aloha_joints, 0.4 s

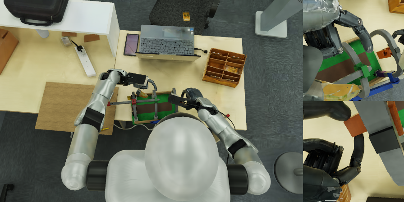R joints -36 -17 45 -83 27 18 35, 411 -110 93, -4 35 -93, 99 10 0, 22, tips 28 111 125, 18 140 134, 2 107 74, -19 110 78, -39 109 74. L joints -60 7 -33 -45 -21 -63 -27, 400 64 225, -73 -51 -45, -67 66 35, 52, tips 55 -103 120, 62 -161 129, 28 -105 67, 7 -114 72, -12 -119 68. Camera -21 46 1323, 33 1 -94, 3 -100 0
[-1.042, 0.117, -0.578, -0.788, -0.364, -1.101, -0.463, 0.54, 0.055, -0.103, 0.120, 0.062, -0.161, 0.129, 0.028, -0.105, 0.067, 0.007, -0.114, 0.072, -0.012, -0.119, 0.068, -0.620, -0.290, 0.787, -1.443, 0.467, 0.320, 0.619, 0.24, 0.028, 0.111, 0.125, 0.018, 0.140, 0.134, 0.002, 0.107, 0.074, -0.019, 0.110, 0.078, -0.039, 0.109, 0.074]

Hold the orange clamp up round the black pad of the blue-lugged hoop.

[-1.042, 0.117, -0.578, -0.788, -0.364, -1.101, -0.463, 0.60, 0.055, -0.104, 0.120, 0.062, -0.160, 0.129, 0.028, -0.105, 0.067, 0.007, -0.114, 0.072, -0.012, -0.119, 0.068, -0.613, -0.276, 0.762, -1.443, 0.490, 0.341, 0.609, 0.00, 0.028, 0.111, 0.125, 0.018, 0.139, 0.134, 0.002, 0.107, 0.074, -0.019, 0.110, 0.078, -0.039, 0.109, 0.074]
